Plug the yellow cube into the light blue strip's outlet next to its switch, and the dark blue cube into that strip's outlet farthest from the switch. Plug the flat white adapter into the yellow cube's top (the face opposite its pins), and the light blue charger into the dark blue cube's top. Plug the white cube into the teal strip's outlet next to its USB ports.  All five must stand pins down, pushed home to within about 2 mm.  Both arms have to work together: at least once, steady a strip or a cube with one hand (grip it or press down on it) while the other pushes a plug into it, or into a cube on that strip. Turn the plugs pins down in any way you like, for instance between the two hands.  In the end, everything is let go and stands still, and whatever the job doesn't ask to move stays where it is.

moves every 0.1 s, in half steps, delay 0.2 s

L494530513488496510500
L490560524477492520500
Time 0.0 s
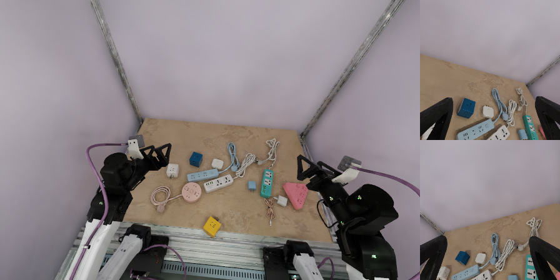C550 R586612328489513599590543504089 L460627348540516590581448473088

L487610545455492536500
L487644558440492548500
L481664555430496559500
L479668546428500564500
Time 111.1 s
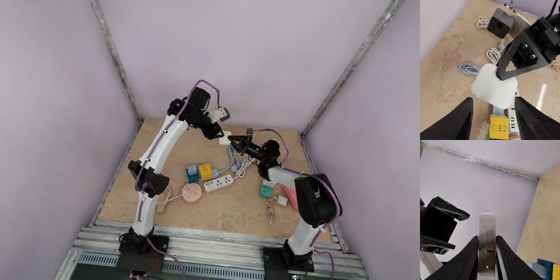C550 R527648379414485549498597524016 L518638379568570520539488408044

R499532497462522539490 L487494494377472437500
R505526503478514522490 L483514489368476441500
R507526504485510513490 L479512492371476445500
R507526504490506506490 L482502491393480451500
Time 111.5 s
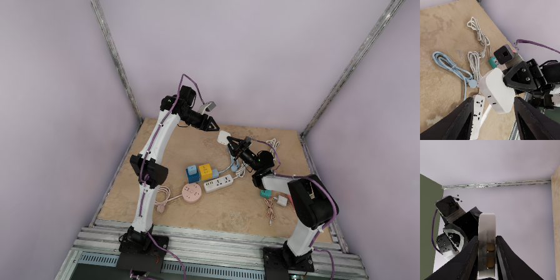C550 R526648379427477564474596505016 L513641383583555502544435438043

R504528502492504503490 L486496488412482461500
R502530501491504500490 L497478479445490471500
R500532500492504498490 L508466470469496478500
R500532500492502498490 L508454475487500482500
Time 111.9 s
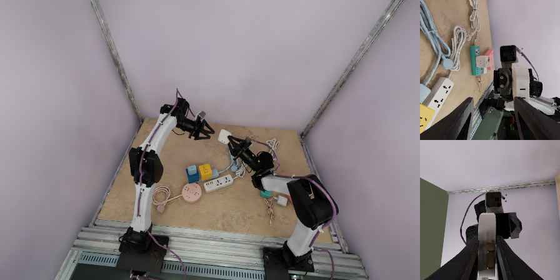C550 R527647379430475566470595504016 L509652384591539489538408490043

R496524498 L508454479495502484500
R498514499 L508456484498504486500
L506464483496504489500
R498496499 L504468482496504489500
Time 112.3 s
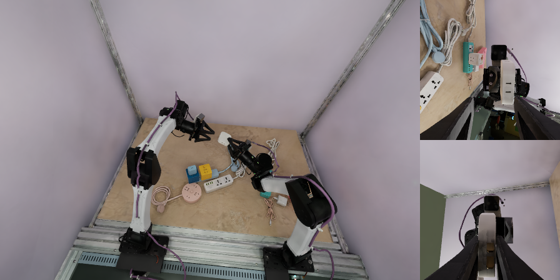C550 R527651379430478568470596501016 L510651382593534488534406499043

R498496499 L504468484496504489500
R498496499 L504470484497504492500
R498496499 L502476487499504493500
R500496500 L502484492
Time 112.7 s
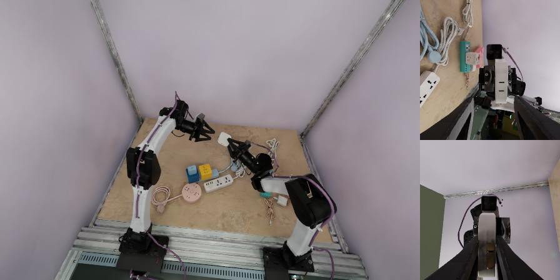C550 R527652379430478568470596500016 L510649382594531487531405500043

R500496500 L500492496
L500494500
hold
hold
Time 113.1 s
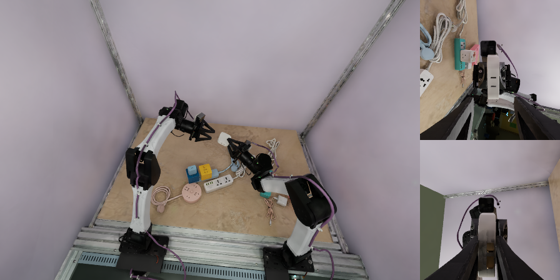C550 R527652379430478568470596500016 L510647380595528486529404501043

R500496500
R500496500 L499508502
R500496500 L499508502
L501506503
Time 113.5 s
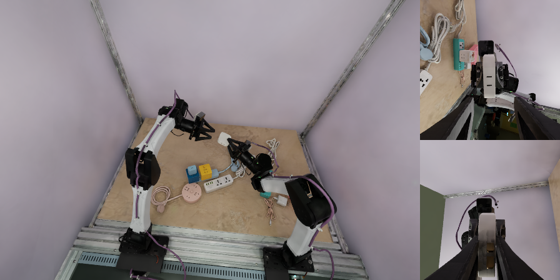C550 R527652379430478568470596500016 L510646380595528486529404500043

L501506503
L501506503
L499506502
L507506513502496501500
L518504522504494500500
L536510522504494500500
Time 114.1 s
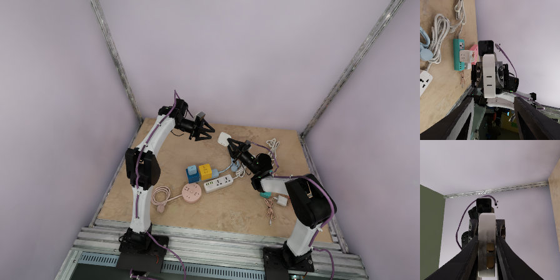C550 R527652379430478568470596500016 L510646380595528486528404499043

L552516517502494501500
L563524500498496504500
L563522489498496504500
L549514487500496504500
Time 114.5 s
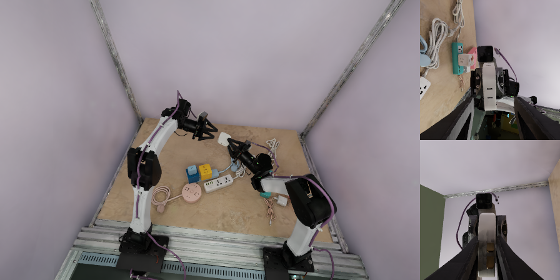C550 R527652379430478568470596500016 L515648382595527486527404499043

L532508489501496503500
L515502501503494504500
L505502507503494504500
L499502511502492505500
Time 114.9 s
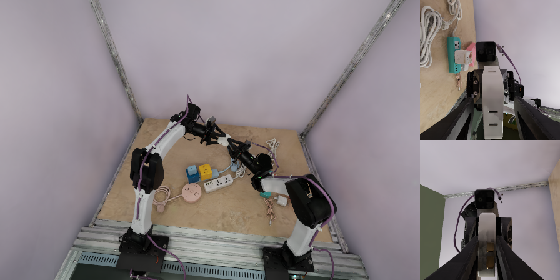C550 R527652379430478568470596500016 L524651378595527482527404501043

L498502508502494505500
L498502508502494505500
L498502508503494504500
L498502508503494504500
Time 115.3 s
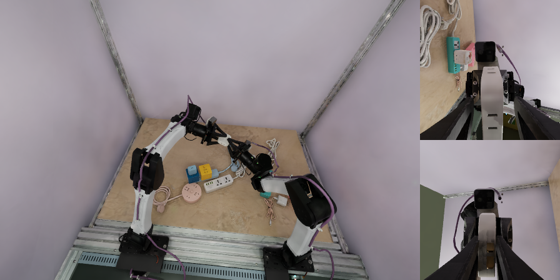C550 R527652379430478568470596500016 L524651378595527483528404501043

L497500505504496502500
hold
hold
hold
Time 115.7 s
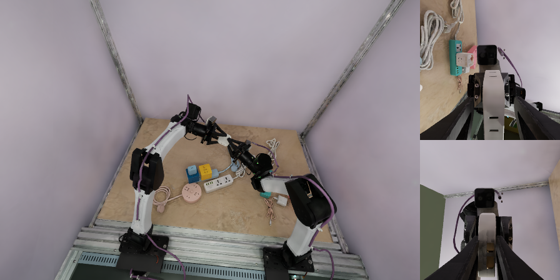C550 R527652379430478568470595501016 L524651379595529485529404500043

hold
hold
hold
hold
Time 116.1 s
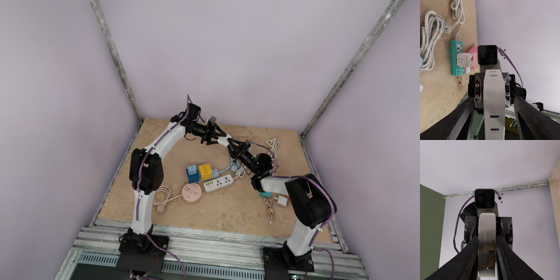C550 R527652379430478568470595501016 L524651379595529486529404500043

hold
L500500500500500500460
L500500500500500500460
L500500500500500500474
L500500500500500500485
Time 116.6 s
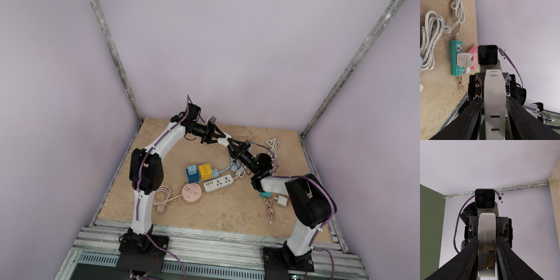C550 R527652379430478568470595501016 L524651379595529486529404500021

L500500500500500500485
L500500500500500500485
R500500500500500500523
R500500500500500500523
R500500500500500500521
hold
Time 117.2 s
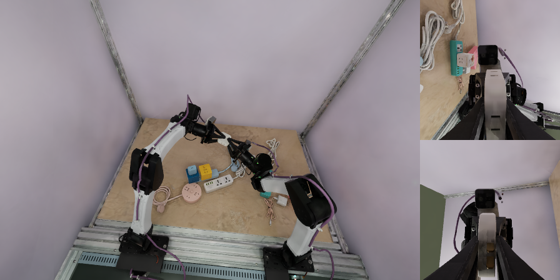C550 R527651379430478568470595501027 L524651379595529486529404500016

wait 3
R510502485503498499500
R520502470505496498500
R534540463498498486500
R546582462487502471500
R529620487481502448491
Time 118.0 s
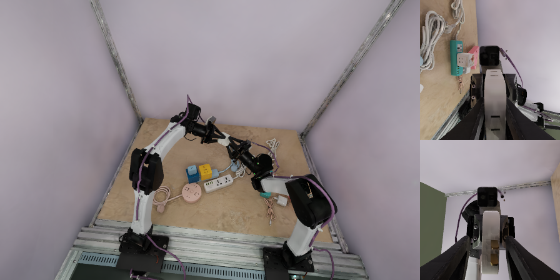C550 R527651378430477567470595502038 L524651378595529486529404500016

R504650509475500429491
R473658522474492418484 L494528499520500519490
R457668523471484410490 L489552499538502535490
R450660511474472409484 L480574486564514559490
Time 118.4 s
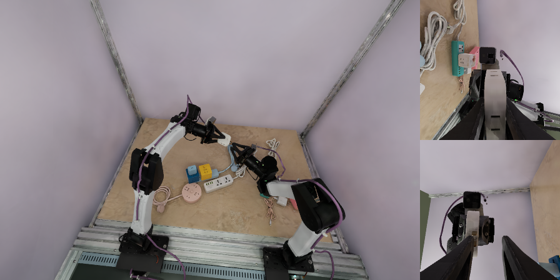C550 R533661377429493570488599498028 L524652379594530486531405500016

R451664496472464408490 L473580473581526574490
R461672471470456409490 L462572454589548585490
R468668453467452410500 L448568443588562593490
R477652430469444415492 L426550438582578595490
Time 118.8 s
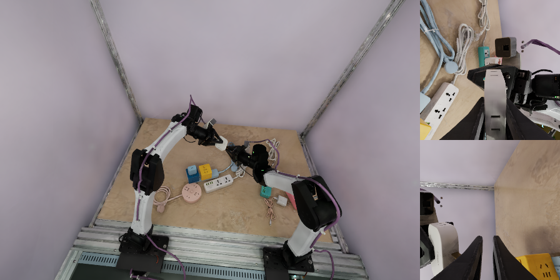C550 R526674382427525563526596493009 L521661378584554493551418475016

R482636415469436420500 L408538438575586596490
R489618401469432428500 L401518444565592593490
R495602393469428433500 L401506448556594589490
R491586406474436449500 L425498462547580571490
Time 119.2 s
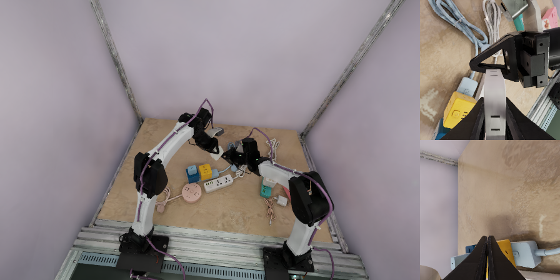C550 R521687379430556545560580496000 L514669370553585497560460431016

R486570426481444462500 L445502475538566555490
R483582445486460475500 L462520483522542536490
R480596459486474484500 L470540485510526525490
R485606463486482488500 L473550482499514520490
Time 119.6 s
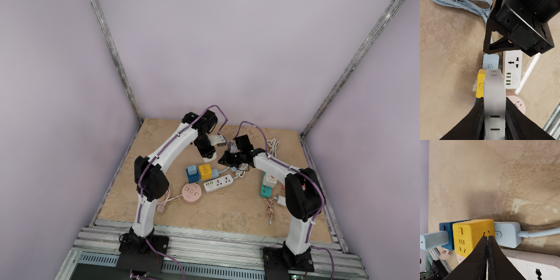C550 R519693372435572525576564511000 L506668365527596505537494407016

R488610465484488492500 L482546487497508514490
R496598467486490493500 L489526495500506509490
R501592467486492493500 L493510496501504507490
R502578465486492493500 L496500498504504506490
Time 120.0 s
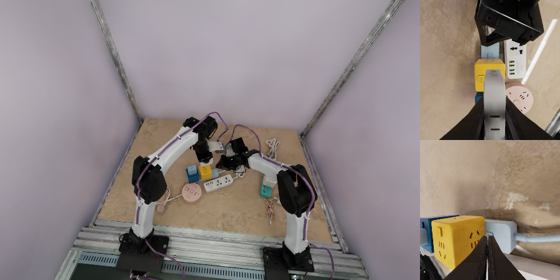C550 R517702370437575519578561514000 L503674363519598502531496405016

R504570464485494495500 L495498497502504505490
R503562463485494495500 L495498497502504505490
R503556463487494496500 L496498496503504504490
R504552466485494495500 L496498496
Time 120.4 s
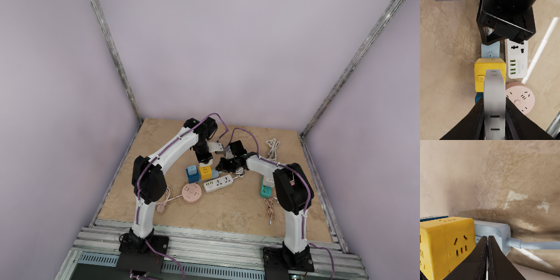C550 R517707370437576518578561514000 L502675363518598502530497405016

R503550463485494495500 L498498495
R504550464485494495500 L498502495
R504550464485494495500 L497506496
R504546466487494496500 L497508496
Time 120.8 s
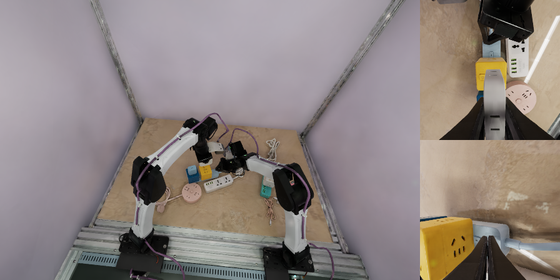C550 R517708369437576518578561514000 L502674363518598504529499404016

R502532474490494497500 L499506497
R504530475489496495500 L498504499
R504530478490498493500
R506528479490500493500
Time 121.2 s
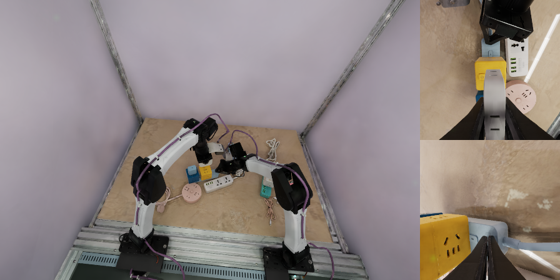C550 R517710368436576515577562515000 L502675362517598504528499404016

R507526481490500493500
R507526481490500493500
R507526481491500491500
R507526481490500493500
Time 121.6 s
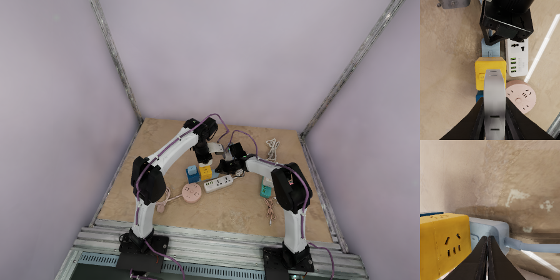C550 R516710368436575515577562516000 L502675362517598504528499404016

R507526481490500493500
R507526481490500493500
R507526481490500493500
R507526481490500493500
R507526481490500493500
R507526481490500493500
R507526481490500493500 L505512498
R507526481490500493500 L508522497500498500490
R507526481490500493500 L505536498
R507526481490500493500 L504540502
R507526481490500493500 L504534506504496496490
R507526481490500493500 L504524511507496495490
R507526481490500493500 L505506512508496493490
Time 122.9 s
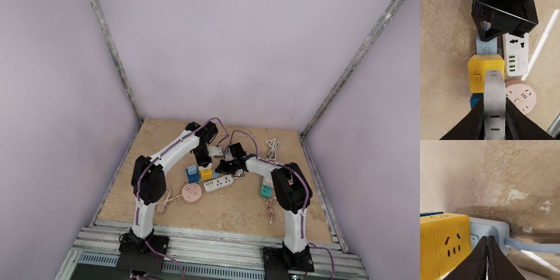C550 R516710368436575515577562516000 L501681361514599500528496404016

R506526483490500493500 L507494513508498493490
R507526481490500493500 L508494511507498495490
R507526481490500493500 L505494507504498496490
R507526481490500493500 L504494504504498496490
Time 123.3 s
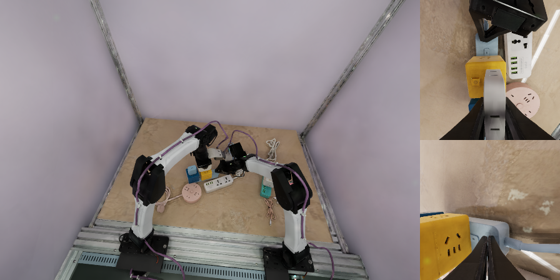C550 R516710368436575515577562516000 L501684361515599501528497404016

R507526481490500493500 L503494504
R507526481490500493500 L503494504
R507526481490500493500 L503494504
R507526481490500493500 L503494504
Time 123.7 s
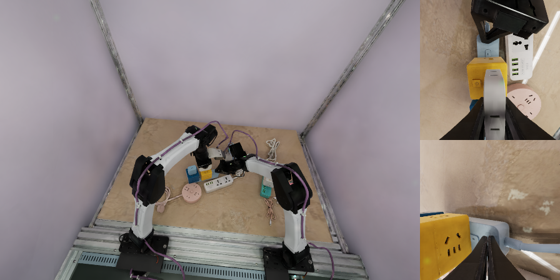C550 R516710368436575515577562516000 L502684361516599502528498404016

R507526481490500493500 L502494501
R509526482490500493500 L500496500
R507526481490500493500
R507526481490500493500
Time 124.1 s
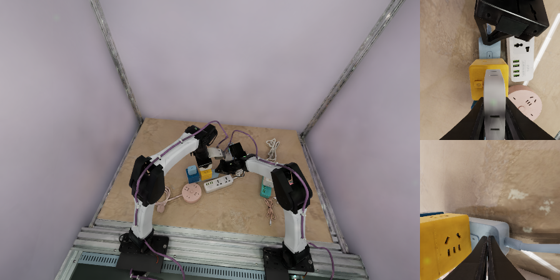C550 R516710368436575515577562516000 L502683362517599504529499404016

R509526482490502493500
R507526481490500493500
R507526481490500493500 L503500499
R507526481490500493500 L504498500
R507526481490500493500 L504498500
R508526484490502493500 L504498500
R507526481490502493500 L504498500
R507526481490500493500 L504498500
R507526481490500493500
R509526482490502493500
R509526482490502493500
R507526481490500493500
R509526482491502491500 L501504498
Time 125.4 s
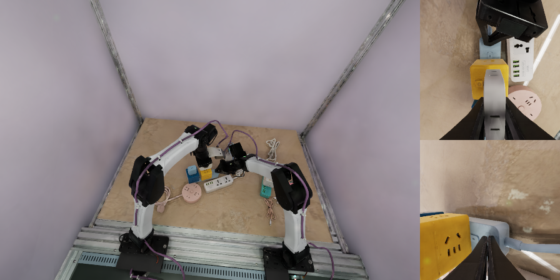C550 R516710368436575515577562516000 L502683362517598504529499404016

R509526482491502491500 L500506500
R509526482491502491500 L500506500
R509526482490502493500 L500506500
R509526482490502493500 L500506500
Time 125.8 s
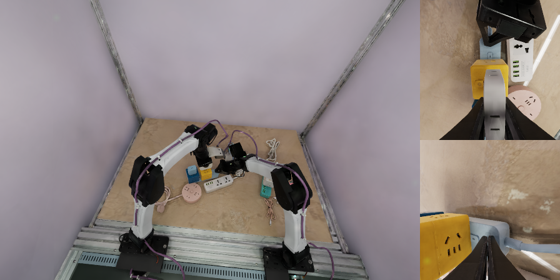C550 R516710368436575515576562516000 L502682362517598504529499404016

R509526482491502491500 L500510500
R509526482491502491500 L500516500497498501490
R509526482491502491500 L500520500496498503490
R509526482491502491500 L500526500494498504490
R509526482491502491500 L500524500
R509526482491502491500 L500522500
R509526482491502491500 L500514500
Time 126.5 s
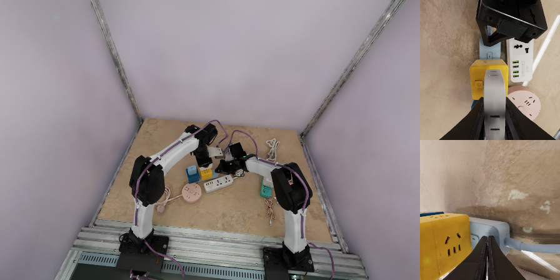C550 R516710368436575515576562516000 L502683362517598503530498405016

R509526482491502491500 L500508500
R509526482491502491500 L500514500500500500490
R509526482491502491500 L500522500
R509526482491502491500 L500532500503500499490
R509526482491502491500 L498540499
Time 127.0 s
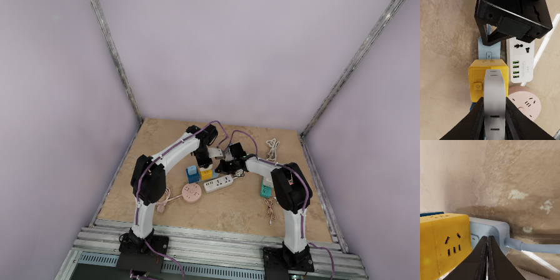C550 R516710368436575515576562516000 L502684362516599502530497405016

R509526482491502491500 L498538499
R509526482491502491500 L498538499503500499490
R509526482491502491500 L498538499
R509526482491502491500 L498538499
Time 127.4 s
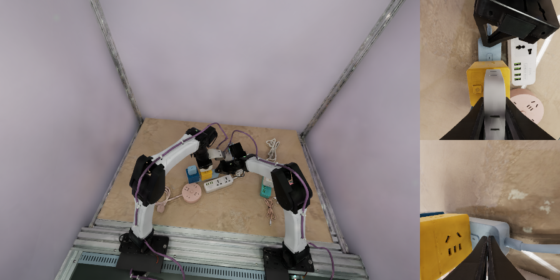C550 R516710368436575515576562516000 L502687362518598503530498405016

R509526482491502491500 L497536501
R509526482491502491500 L497536501
R509526482491502491500 L497536501
R509526482491502491500 L498536499
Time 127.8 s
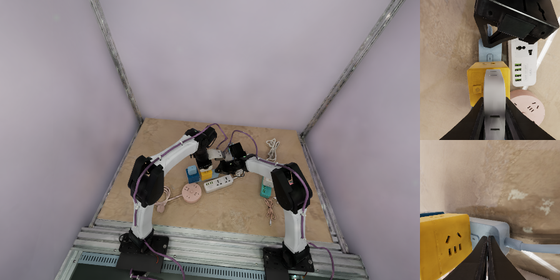C550 R516710368436575515576562516000 L502687362519598505530499405016

R509526482491502491500 L498536499
R509526482491502491500 L498536499
R509526482491502491500 L497536501
R509526482491502491500 L497536501
R509526482491502491500 L497536501
R509526482491502491500 L498536499
R509526482491502491500 L498536499
R509526482491502491500 L498540499498496504490
R509526482491502491500 L500544500497492505490
R509526482491502491500 L499544502497492505490
R509526482491502491500 L499544502496496507490
R509526482491502491500 L499544502496498507490
R509526482491502491500 L499544502497500505490
R509526482491502491500 L499544502496500507490
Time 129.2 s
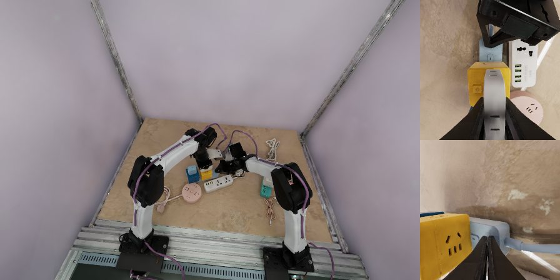C550 R516710368436575515576562516000 L502687362519598505533498406016

R509526482491502491500 L499544502496500507490
R509526482491502491500 L499542502497500505490
R509526482491502491500 L499538502
R509526482491502491500 L499534502
R509526482491502491500 L499534502
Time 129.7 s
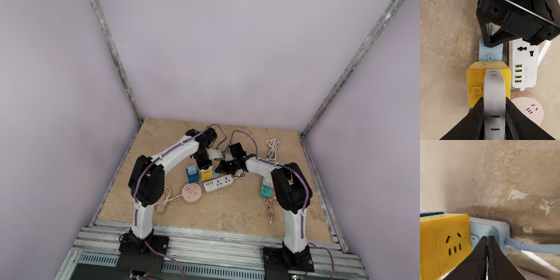C550 R516710368436575515576562516000 L502688362518598504533498406016

R509526482491502491500 L499534502
R509526482491502491500 L499534502
R509526482491502491500 L499534502
R509526482491502491500 L499534502
R509526482491502491500 L499534502
R509526482491502491500 L499534502
R509526482491502491500 L499534502
R509526482491502491500 L499534502
R509518482490500493500 L500518500499500502527
R511510483492498494500 L500502500500500500527
R521488479491498496500 L500502500500500500524
R531466478493496496500 L496486498
R549440478493500496500 L485464486496500503500
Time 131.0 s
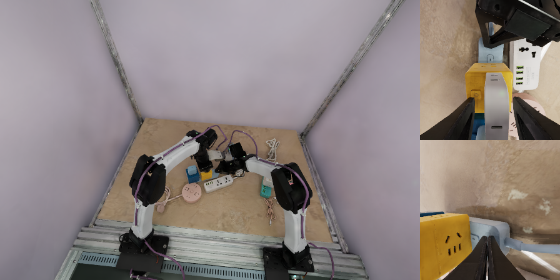C550 R516710368435575515576562517000 L503690362518598503533497406041

R564414483496502498500 L472450470490500506500
R562402497504506502500 L470416474493500505500
R551390519513508506500 L472384484497500501500
R529398528520506510500 L484384496504500496500
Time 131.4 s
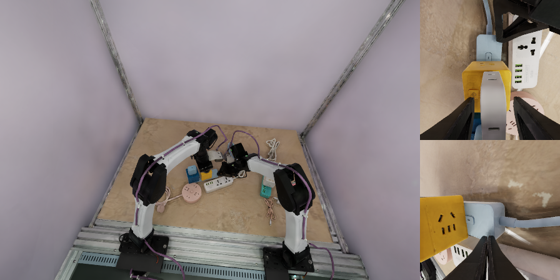C550 R521709362438578507578561514000 L502689361516599501533496406042

R513412527520504510500 L487398503507500495500
R503422526520502510500 L482436496
R500426527520502510500 L481456493
R500426527520502510500 L481470493
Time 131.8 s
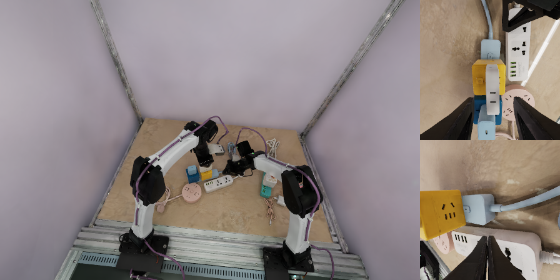C550 R526705362439579508579560511000 L503677362518598504533498406042

R499426529520502510500 L481474493
R499428529520502510500 L484472496
R497440523515502510500 L485472499
R496460521512502508500 L487474498
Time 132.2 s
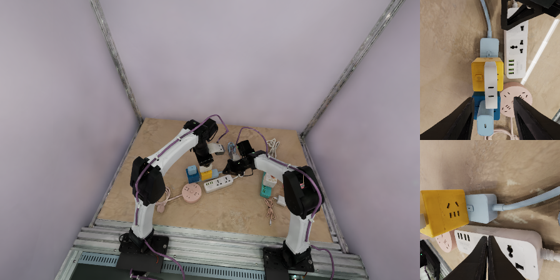C550 R526702362439578510579560513000 L502675361518598503533497406042

R496480516507500504500 L492478498
R496496512 L496484496
R496502507 L497486496
R498506504 L501486498
